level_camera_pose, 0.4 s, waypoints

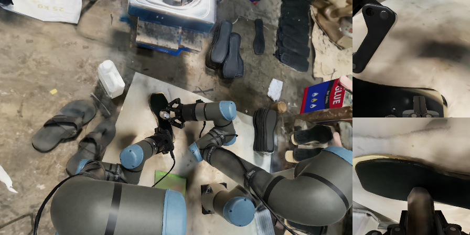R 237 893 135, -62 79 2, 25 23 -94, 36. L 266 929 31, 67 70 25, 34 1 -94, 0. Camera 955, 31 94 13, 95 -31 0
R559723284438579502525523406036 L567732258567570525534501406000

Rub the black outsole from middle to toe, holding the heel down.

R559724286439579502525522406000 L566733257566571524534500406000
